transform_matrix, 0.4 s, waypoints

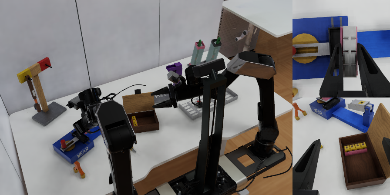R 269 56 155, 39 89 -22, 90 -42 -10, 82. L 332 348 95, 63 22 -75, 32 -95 -1, 22. Camera -504 504 922, 68 -36 -65, -48 -88 -1
right matrix: 0.186 0.902 0.389 0.269 0.161 -0.419 0.894 0.056 0.969 -0.104 -0.223 0.155; gripper: 0.082
left matrix: 0.710 0.317 0.629 0.332 0.231 -0.948 0.217 0.348 0.665 -0.009 -0.747 0.095; gripper: 0.022

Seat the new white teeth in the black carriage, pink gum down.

right gripper: 0.083
left matrix: 0.699 0.356 0.620 0.334 0.250 -0.934 0.255 0.362 0.670 -0.023 -0.742 0.089; gripper: 0.011
